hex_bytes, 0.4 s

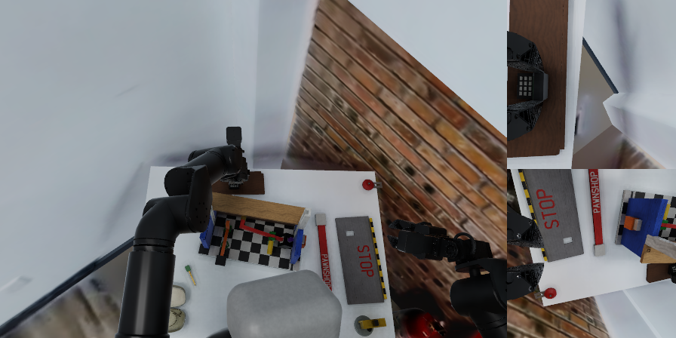R 404 1019 271, -29 86 41, 15 -38 91, 20. L -44 1207 507, -4 97 25, 100 3 5, 36. Camera 1248, 2 91 41, 100 -2 0

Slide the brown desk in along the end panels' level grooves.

800800800800800800C8389879B58D7AC8207E5FFF
